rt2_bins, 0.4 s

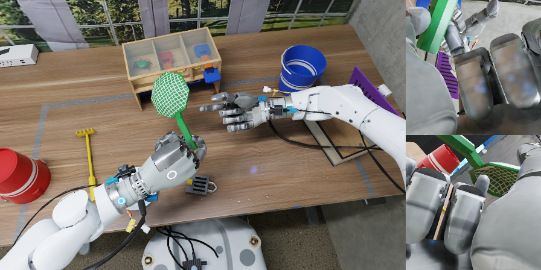R 520 -66 230, -29 80 53, -7 -57 82, 39, tips -59 -137 234, -56 -186 236, -23 -143 136, -2 -144 133, 17 -150 125. L 440 -6 204, 89 -23 -39, 9 -75 65, 15, tips -74 151 216, -75 176 218, -45 148 126, -24 151 123, -4 157 116. Camera 158 3 772, 46 -6 -89, -15 -99 -1

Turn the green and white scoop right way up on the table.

0 124 140 125 130 131 128 141 128 128 128 128 128 128 128 128 128 128 128 128 128 128 128 134 140 151 100 115 139 254 128 128 128 128 128 128 128 128 128 128 128 128 128 128 128
